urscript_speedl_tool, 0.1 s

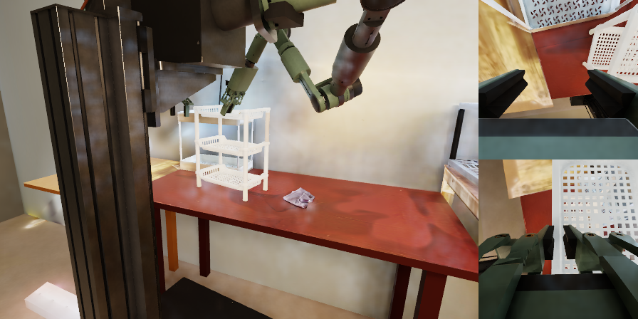R -50 82 1087, -42 85 32, 60 0 80, 13. L -280 126 1319, -1 100 -4, 83 -1 -56, 75. Camera 429, 0 24 97, 100 -1 0

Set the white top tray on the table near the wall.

speedl(in_tool([0.001, -0.005, 0.000, 0.00, 0.00, 0.00]), a=5) # right
rq_move(255) # right
speedl(in_tool([0.000, 0.000, 0.000, 0.00, 0.00, 0.00]), a=5) # left
rq_move(0) # left
